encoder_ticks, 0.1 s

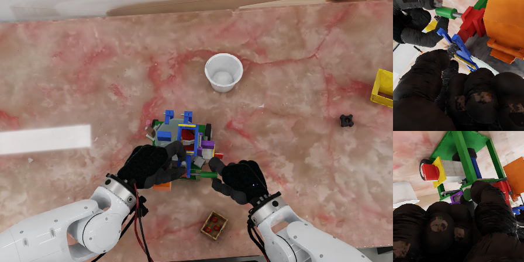R joints -97 -38 45 -114 -37 14 -22, 365 -81 136, 21 85 -49, -97 12 -20, 11, tips 18 -133 194, 12 -158 193, 8 -122 129, 21 -120 123, 32 -118 111. L joints 43 -38 3 -113 -4 12 31, 380 -23 196, -7 -96 -28, 100 -5 -8, 7, tips 1 132 184, -4 156 186, -1 122 126, 9 123 120, 18 125 100. Camera 79 -20 1214, 34 -3 -94, -9 -100 0
947,1618,2565,755,1632,2212,1794,11,18,-133,194,12,-158,193,8,-122,129,21,-120,123,32,-118,111,2538,1612,2079,766,1998,2180,2401,7,1,132,184,-4,156,186,-1,122,126,9,123,120,18,125,100

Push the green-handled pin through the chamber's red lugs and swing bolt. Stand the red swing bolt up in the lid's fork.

952,1607,2560,756,1627,2217,1800,3,18,-133,194,12,-158,193,8,-122,129,21,-120,123,32,-118,111,2538,1612,2079,765,1998,2180,2401,0,1,132,184,-4,156,186,-1,122,125,9,123,120,18,125,100
